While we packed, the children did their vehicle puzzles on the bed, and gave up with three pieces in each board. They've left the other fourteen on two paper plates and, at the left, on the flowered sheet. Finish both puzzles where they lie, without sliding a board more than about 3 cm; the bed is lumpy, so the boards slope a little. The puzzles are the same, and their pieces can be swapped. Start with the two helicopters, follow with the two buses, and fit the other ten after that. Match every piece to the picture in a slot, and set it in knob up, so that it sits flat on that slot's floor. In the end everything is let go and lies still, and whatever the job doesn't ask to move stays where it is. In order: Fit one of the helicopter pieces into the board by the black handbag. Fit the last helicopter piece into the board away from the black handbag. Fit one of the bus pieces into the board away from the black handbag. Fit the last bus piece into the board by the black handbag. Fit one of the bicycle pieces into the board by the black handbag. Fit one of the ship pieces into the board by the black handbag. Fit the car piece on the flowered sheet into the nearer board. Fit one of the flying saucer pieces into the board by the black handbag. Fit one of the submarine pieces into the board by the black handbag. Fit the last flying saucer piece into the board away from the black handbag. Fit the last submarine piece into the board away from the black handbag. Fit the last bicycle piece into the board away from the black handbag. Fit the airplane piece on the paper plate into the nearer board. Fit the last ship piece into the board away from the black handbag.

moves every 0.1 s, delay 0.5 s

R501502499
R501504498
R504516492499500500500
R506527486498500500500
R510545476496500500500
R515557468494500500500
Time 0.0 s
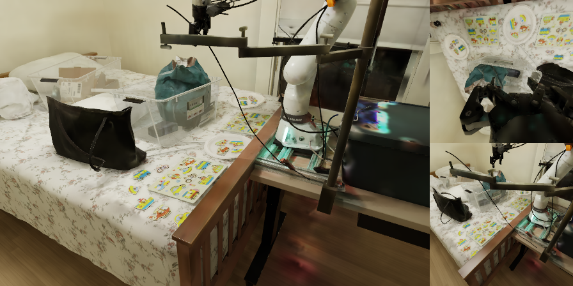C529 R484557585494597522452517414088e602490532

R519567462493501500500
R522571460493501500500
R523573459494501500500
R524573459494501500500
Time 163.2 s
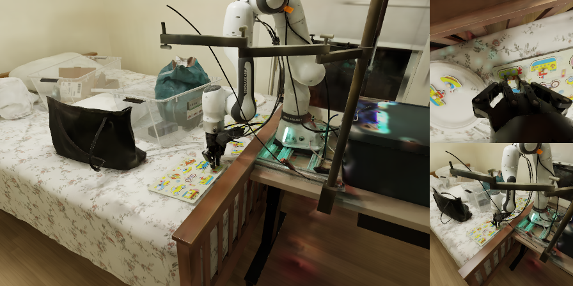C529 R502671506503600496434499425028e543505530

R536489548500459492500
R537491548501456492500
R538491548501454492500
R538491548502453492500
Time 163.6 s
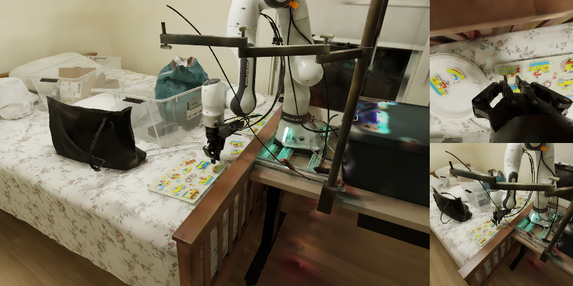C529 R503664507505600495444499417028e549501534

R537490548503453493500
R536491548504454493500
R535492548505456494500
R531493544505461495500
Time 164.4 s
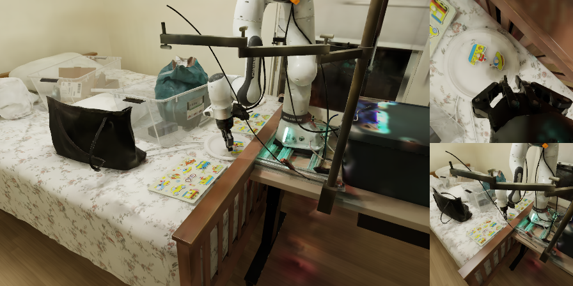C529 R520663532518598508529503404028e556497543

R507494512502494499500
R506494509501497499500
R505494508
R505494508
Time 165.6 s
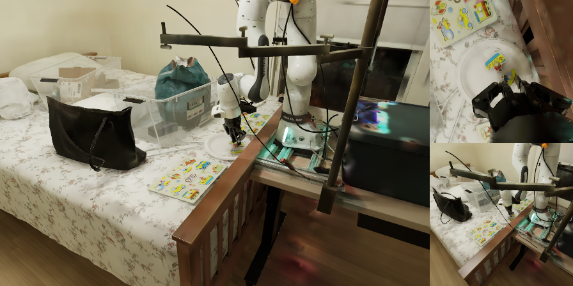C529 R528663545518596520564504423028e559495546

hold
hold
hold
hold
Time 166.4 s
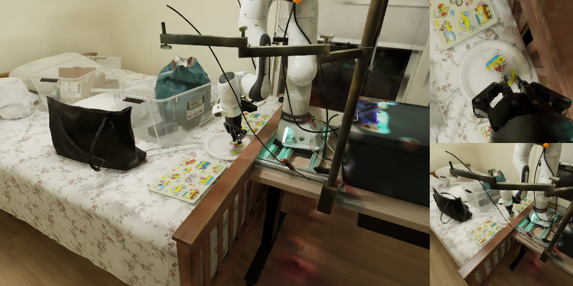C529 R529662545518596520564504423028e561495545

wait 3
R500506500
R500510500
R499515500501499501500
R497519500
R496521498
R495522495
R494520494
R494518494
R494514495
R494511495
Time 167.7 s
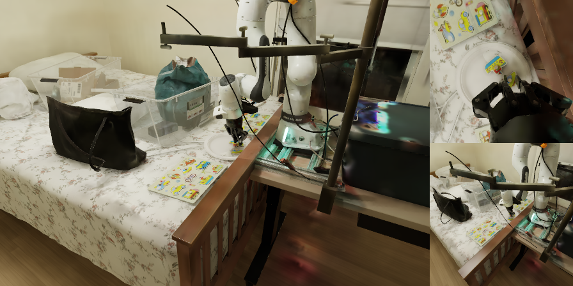C529 R530665546518596522565505424028e558496546

R494507495
R494505495
R494504495499500503500
R494503495499500503500
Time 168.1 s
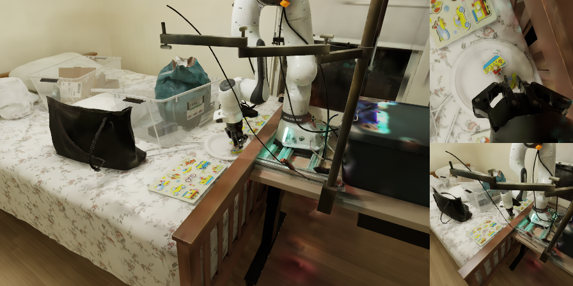C529 R531669546519596522565505424028e551499548

R496503496
R497502498
R498501499
hold
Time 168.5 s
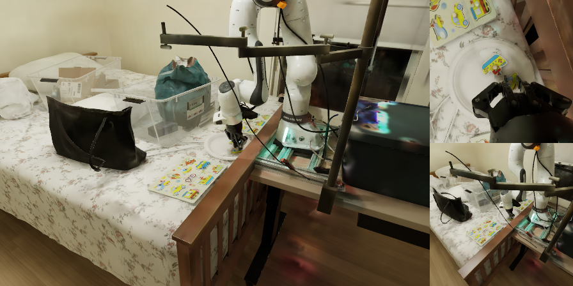C529 R530671546519596522565504424028e549501548

hold
hold
hold
R501499500500500500472
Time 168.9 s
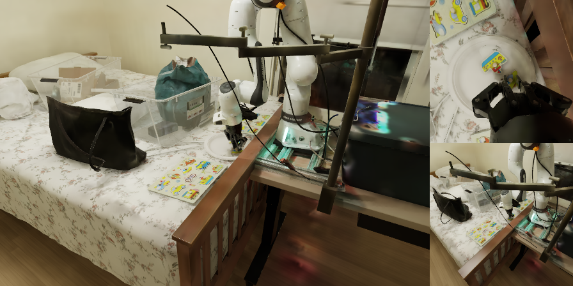C529 R529672545517596521565505424028e548502548

R501499500500500500472
R501499500500500500474
R501499500500500500483
R501494500500500500489
R501490500500500500489
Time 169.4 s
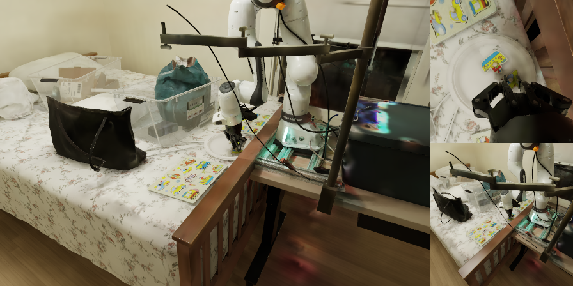C529 R529672545517596521565505424028e548502548

R501480501500500500489
R501470501
R501463509501498500490
R502460519502497499490
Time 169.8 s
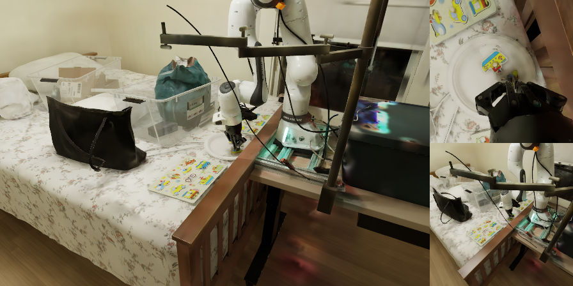C529 R529672545517596521565505424012e548501547

R500466537502494499490
R499475550501492498490
R499484566500489497490
R500491578499487496490
R502494586499485496490
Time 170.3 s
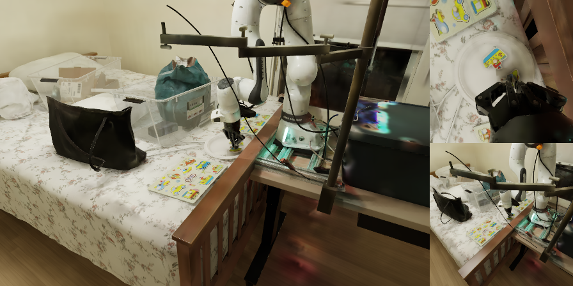C529 R526667543516597519565504424012e554498547

R502496589498484497490
R506498588497483497490
R510500586497483497490
R516503583497483496490
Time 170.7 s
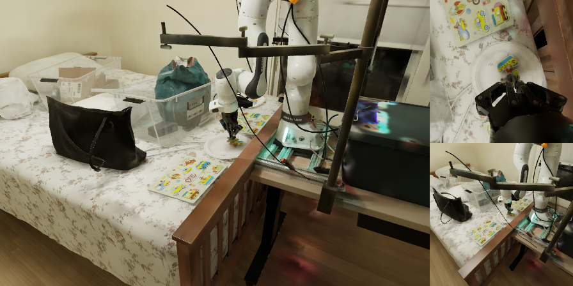C529 R524661557514597521571505430012e563494549

R519504582497483496490
R523505581497483496490
R525505580497482497490
R528506579497482497490
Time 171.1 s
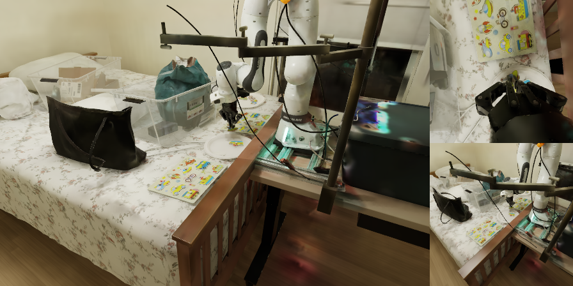C529 R525659583514596522581502441012e565495557

R529506578497483497490
R527510571497484497490
R524513564497485497490
R517518548498488498490
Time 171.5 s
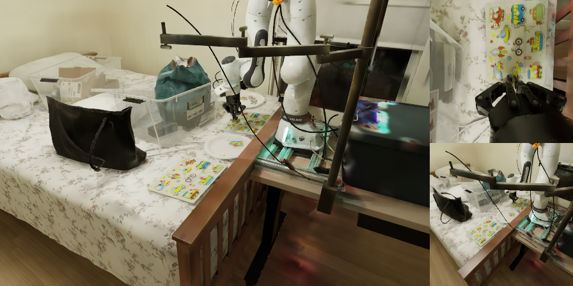C529 R531658608514596523589498454012e567496565

R512522536498491499490
R505524522498494500490
R502523513498496500490
R500519508499497500490
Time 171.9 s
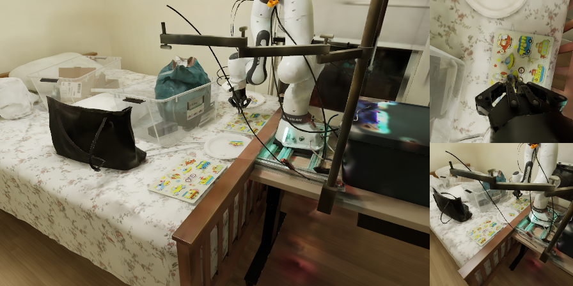C529 R540659631514596523595494469012e568499574

R499515506
R499509505
R498505504
R497502504
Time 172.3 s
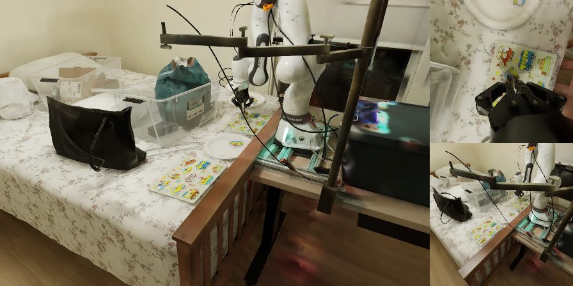C529 R545663640513596523597492476012e566504581

R497501503
R497501503
R498501502
R499502501
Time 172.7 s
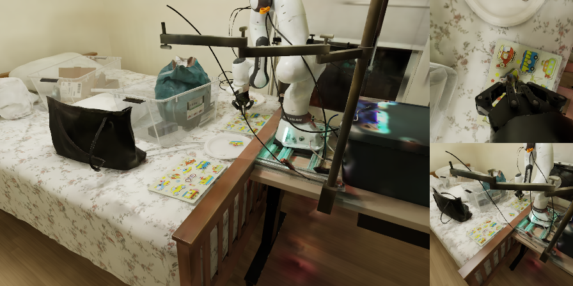C529 R545667641513597523597492478012e564507585

hold
hold
hold
hold
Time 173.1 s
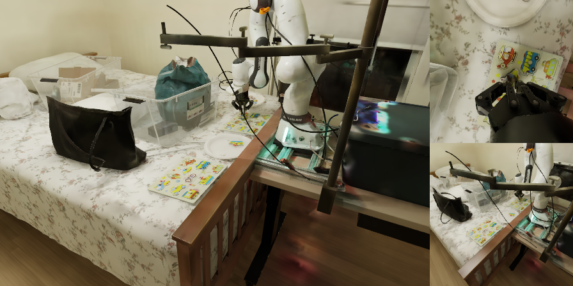C529 R545667642513596523597492478012e564507585

hold
hold
R500502500
R501504500
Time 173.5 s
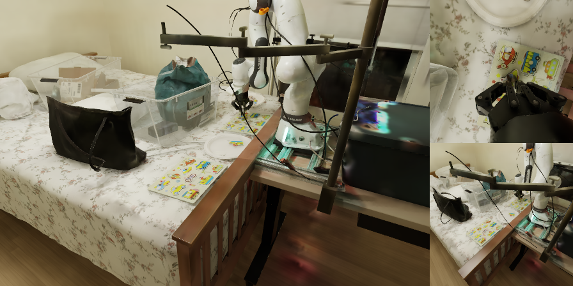C529 R545668642513597523597492478012e563508586

R501506500
R502508500
R501508500
R500507500
R500504501
R499502501
hold
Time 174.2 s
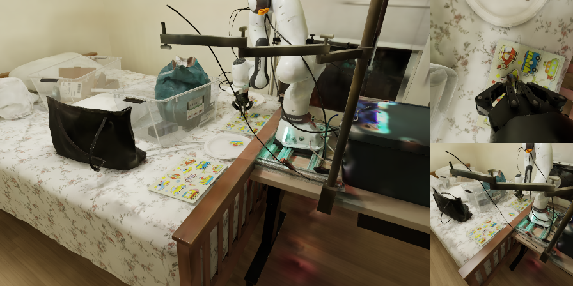C529 R545669642513596523597492478012e562508586

hold
R500501500
R500502500
R500503500
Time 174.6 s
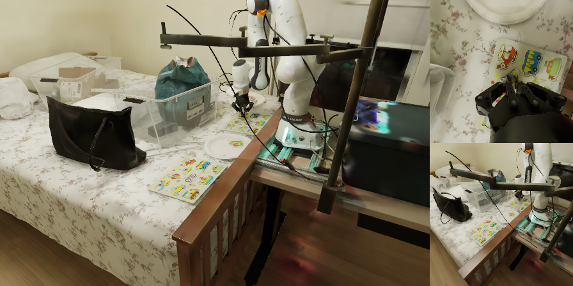C529 R545670642513597523597492478012e561510587

R500503500
hold
hold
hold
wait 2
